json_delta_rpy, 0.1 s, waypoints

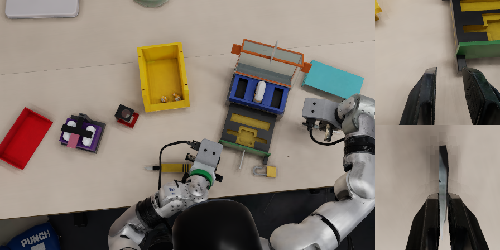R 266 -357 29, 5 14 -99, 89 -45 -2, 8. L 254 -58 42, 66 -40 -63, -52 -86 0, 24. Camera 92 33 930, 26 -5 -96, -18 -98 0

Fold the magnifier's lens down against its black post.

{"right": {"position": {"x": 9.1, "y": 28.3, "z": 20.0}, "rotation": {"roll": 1.5, "pitch": -2.3, "yaw": -0.2}, "grip": 0.00}, "left": {"position": {"x": -1.5, "y": 29.2, "z": 14.4}, "rotation": {"roll": -0.2, "pitch": -0.4, "yaw": 6.8}}}
